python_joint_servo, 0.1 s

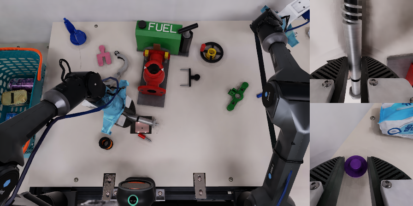R joints -5 143 -115 -57 48 89, 585 -481 41, 42 -66 -62, -85 -52 -2, 31. L joints -26 105 -61 -25 50 -82, 263 70 23, -9 -32 -94, 96 -29 1, 18. Camera 106 -15 709, 28 1 -96, 0 -100 -1
right.servo_j([-0.091, 2.488, -2.015, -0.998, 0.840, 1.548])
right.gripper.move(0.031)
left.servo_j([-0.455, 1.829, -1.067, -0.438, 0.880, -1.425])
left.gripper.move(0.018)

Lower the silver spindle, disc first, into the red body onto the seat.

right.servo_j([-0.070, 2.378, -1.949, -0.905, 0.852, 1.515])
right.gripper.move(0.000)
left.servo_j([-0.438, 1.811, -1.075, -0.520, 0.894, -1.425])
left.gripper.move(0.000)
